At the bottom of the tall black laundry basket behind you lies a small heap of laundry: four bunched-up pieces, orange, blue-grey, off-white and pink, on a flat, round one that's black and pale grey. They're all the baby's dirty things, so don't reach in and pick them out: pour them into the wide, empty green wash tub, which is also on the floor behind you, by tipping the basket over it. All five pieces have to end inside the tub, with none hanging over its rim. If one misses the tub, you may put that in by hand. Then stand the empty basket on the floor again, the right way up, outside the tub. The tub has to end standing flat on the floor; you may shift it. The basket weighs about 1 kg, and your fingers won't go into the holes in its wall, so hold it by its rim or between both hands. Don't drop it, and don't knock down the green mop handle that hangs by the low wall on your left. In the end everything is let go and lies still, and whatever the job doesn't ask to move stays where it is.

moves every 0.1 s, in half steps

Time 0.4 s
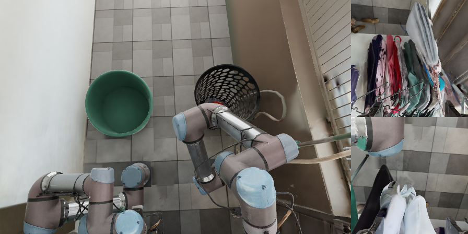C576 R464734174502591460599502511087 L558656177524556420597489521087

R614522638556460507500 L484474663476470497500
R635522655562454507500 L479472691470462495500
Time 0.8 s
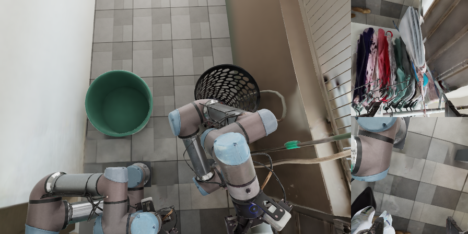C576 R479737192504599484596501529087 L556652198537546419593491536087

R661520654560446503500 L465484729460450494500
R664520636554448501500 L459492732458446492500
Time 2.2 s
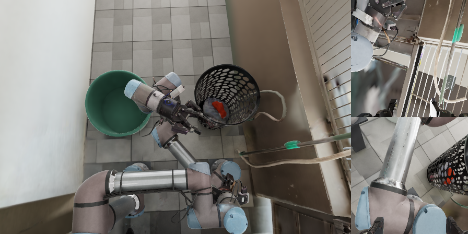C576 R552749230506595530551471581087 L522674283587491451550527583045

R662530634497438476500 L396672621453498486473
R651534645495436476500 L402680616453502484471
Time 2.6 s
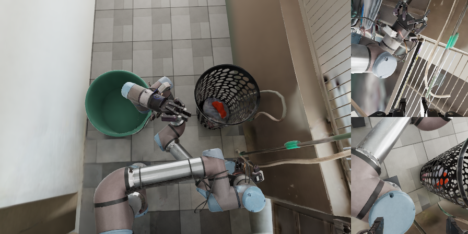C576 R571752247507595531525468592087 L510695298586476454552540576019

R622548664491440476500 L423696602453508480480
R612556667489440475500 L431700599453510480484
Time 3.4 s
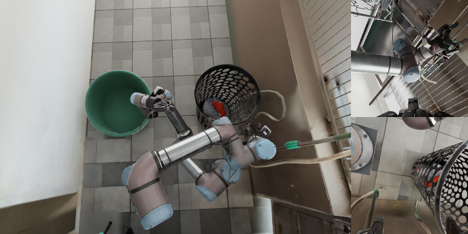C576 R595768287512596527473477593087 L496744321574443463567555550000

R570594677487448477500 L490718584449522472500
R560590663489452479500 L500700576453524472500
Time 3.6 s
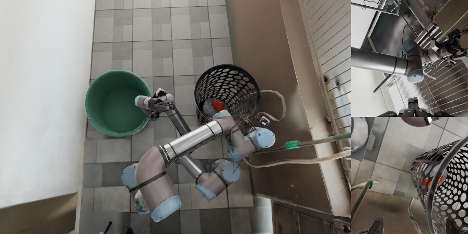C576 R599773298514596526461481590087 L495757326569435467572555541000

R553582647491458482500 L509682568457524474500
R540568618493466484500 L513648557465522478500
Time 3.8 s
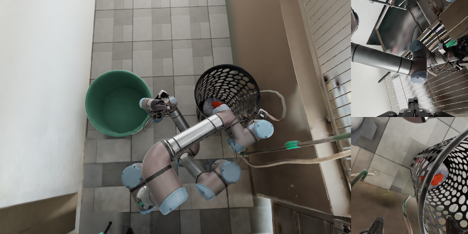C576 R603779307515596525453485587087 L495769330563429469577554533000

R532556596495472488500 L514620549473518483500
R521538565496482492500 L510582533481514487500
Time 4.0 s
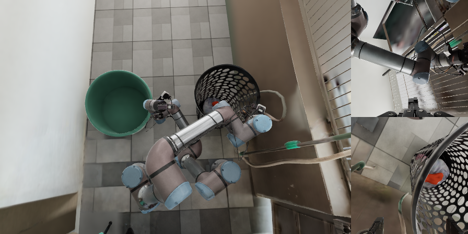C576 R605782313516595525447487584087 L496776333559425471581553526000

R514524541498488494500 L507552520488508491500
R509512522498494496500 L503528512494504496500
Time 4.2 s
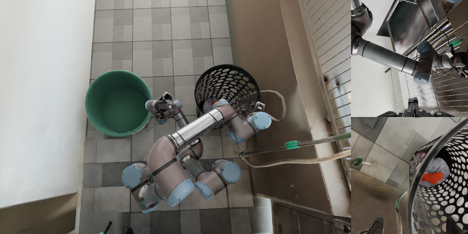C576 R606784316517595525444488582087 L497780335557423472582552523000

R505506512 L502514506
R504504506 L500508504
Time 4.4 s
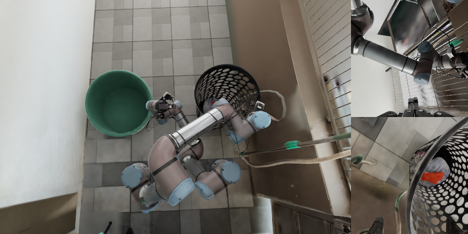C576 R606784317517595525444489582087 L497781335557422473582552522000

R502502504 L500506502
hold
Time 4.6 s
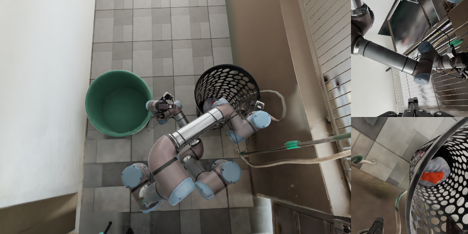C576 R606784317517595525444489582087 L497781335556422473582552522000

hold
hold
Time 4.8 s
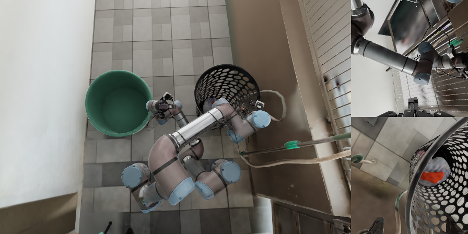C576 R606784317518595525443489582087 L497781335556422473583552522000

hold
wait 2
R504518500500500500491
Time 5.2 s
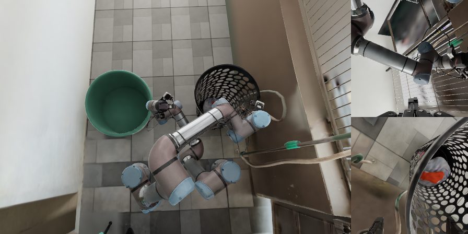C576 R606784317518595525443489582087 L497781335556422473583552522000

R508538500500500500491
R514564507500500500482
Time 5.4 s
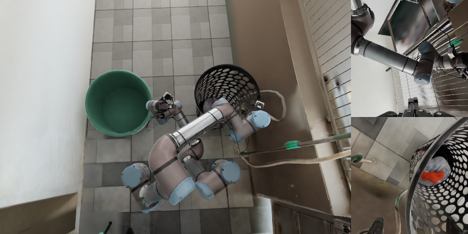C576 R607786318518595525443489582084 L497781335556422473583552522000

R516588511500500502482
R519602517500500502480
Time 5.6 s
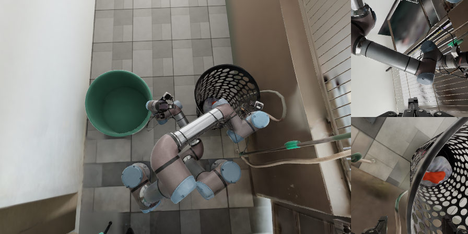C576 R608791318518595525443489582075 L497781335556422473583552522000

R519608521500500502483
R517598521500500500476
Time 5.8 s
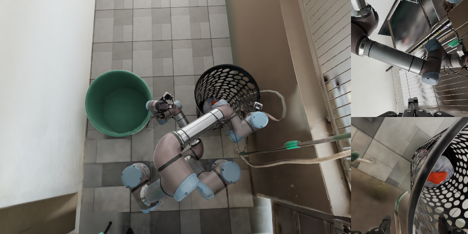C576 R609797319517595525443489582066 L497781335556422473583552522000

R513586521500500500479
R509564516500500500472
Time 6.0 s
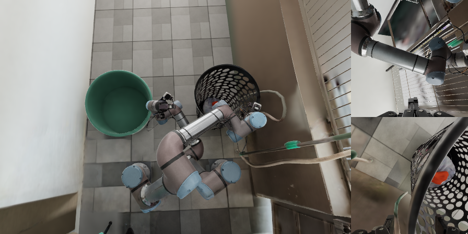C576 R610802321518595525443489582056 L497781335556422473583552522000

R506546510500500500474
R502528506500500500460
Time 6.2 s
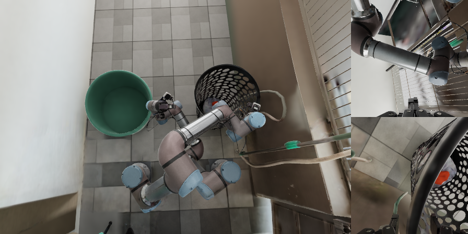C576 R610805321518595525443489582043 L497781335556422473583552522000

R500518502500500500460
R500510500500500502461
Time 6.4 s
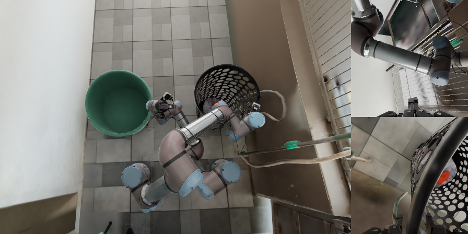C576 R611806322518595525443489582030 L497781335556422473583552522000

R498506500500500502465
R498504500500500502476
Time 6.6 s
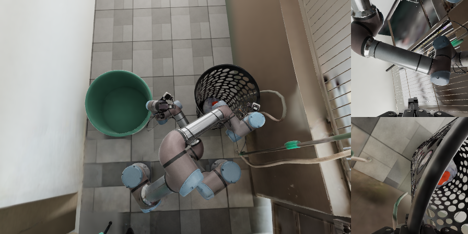C576 R611807322517595525443489582009 L497781335556422473583552522000

R498502500500500500490
R500502500500500500492
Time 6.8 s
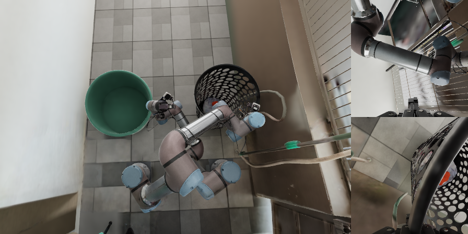C576 R610807322517595525443489582008 L497781335556422473583552522000

R500502500500500500492
R500502500500500500492
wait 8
R498484506498498500492 L502502502
R495468512496496498492 L502504502498502500500
R491436526492492496492 L506508504
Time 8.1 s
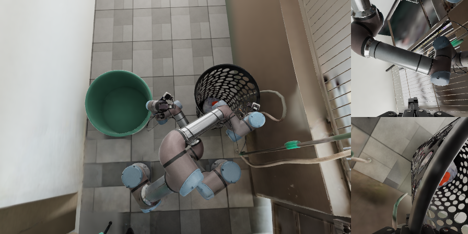C576 R610806322517596524443489581008 L497781335556422473583552522000

R486404539490490492492 L510512508498504498500
R483360555489484487492 L513520513498504496500
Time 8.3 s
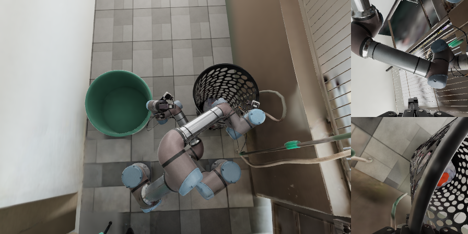C576 R609802324517596522441492580009 L497782336556422473583552521000

R481328567485482485492 L515528517500506494500
R476306575483478483491 L515534519500508492500
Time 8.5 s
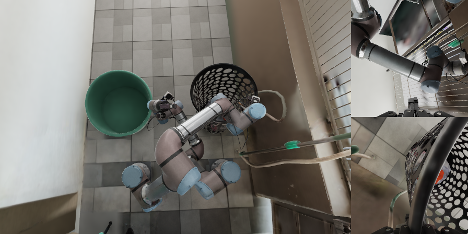C576 R608793328519596520438496578011 L498783337555421472583551520000

R474292579483478483490 L515538523500510490500
R470286581483476481488 L515542525501512488500
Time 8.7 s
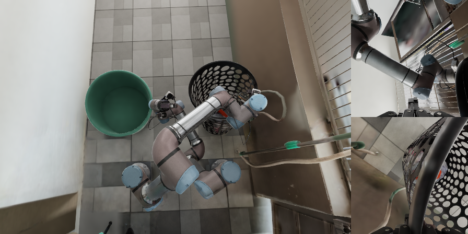C576 R607782333521596517434501575012 L499785338553420471585550519000

R466282580483476481488 L515544527501512486500
R458282576483474479488 L515548529503514484500
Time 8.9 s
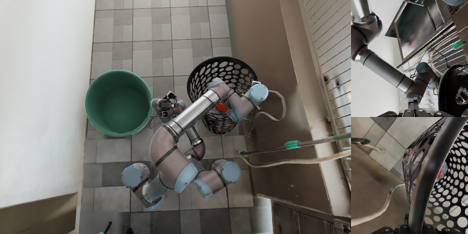C576 R605770338524596514431506572012 L500787339550419469587547517000

R452282576483474479490 L515552531503514484500
R443284571485474479490 L516558537501514482500
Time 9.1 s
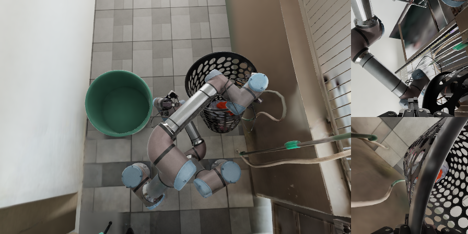C576 R602758342527596512427512568011 L501790341546418467588544515000

R433286569485474479490 L518564541501514482500
R417292562485474479490 L518572547499514482500
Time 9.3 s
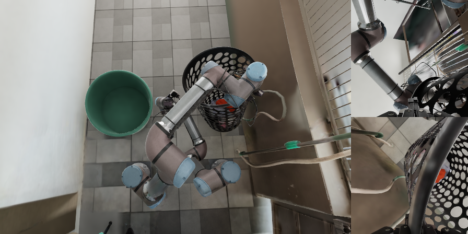C576 R599746347530595510424517563011 L502793343542416465590541512000

R401296557487474477490 L518580551499514482500
R381308550487472477490 L513590559497512484500
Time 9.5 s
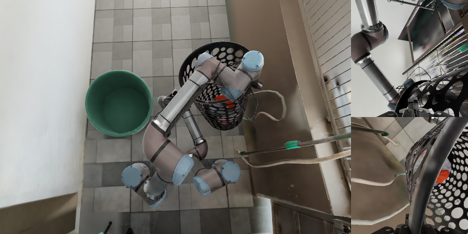C576 R593734351533594509422522558010 L503798346538415464592538509000

R366316544489472477490 L509596562495512484500
R348332537489472477491 L507600566493510486500
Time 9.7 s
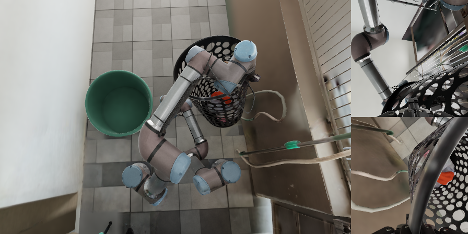C576 R585724354537593509419527553009 L503803350535413464594535507000

R336344532489474477492 L505600566491508486500
R322362528491474478492 L507594566489508487500
